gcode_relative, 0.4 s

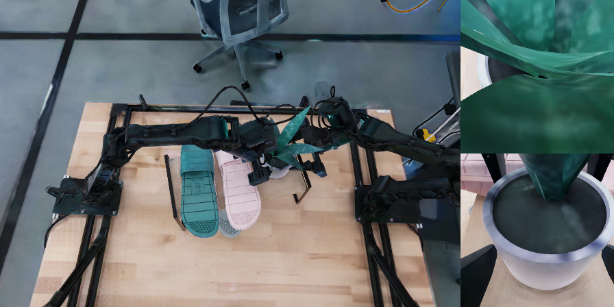R 90 -153 199, -17 82 -55, 98 20 -2, 80. L 75 -78 204, 12 -57 -81, -98 -21 0, 80. Camera -298 13 1031, 42 1 -91, 3 -100 0

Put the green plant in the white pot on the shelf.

T1 G91 G1 X0.5 Y-9.6 Z3.3 A-0.4 B0.1 C0.4 S79.8
T2 G91 G1 X-1.9 Y9.4 Z4.9
